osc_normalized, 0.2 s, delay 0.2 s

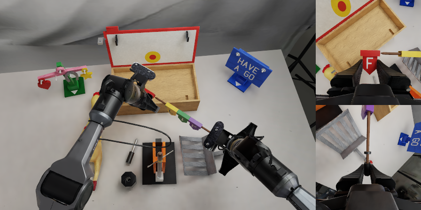R 278 -217 169, 31 -17 -94, 71 -61 35, 14. L 469 46 163, 30 -28 -91, -65 -76 2, 35. Camera 94 30 899, 43 -4 -90, -9 -100 0

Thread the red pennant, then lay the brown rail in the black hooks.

[0.002, 0.003, 0.000, 0.007, 0.001, 0.000, 1.00, -0.041, -0.040, 0.001, 0.000, 0.000, 0.000, 1.00]
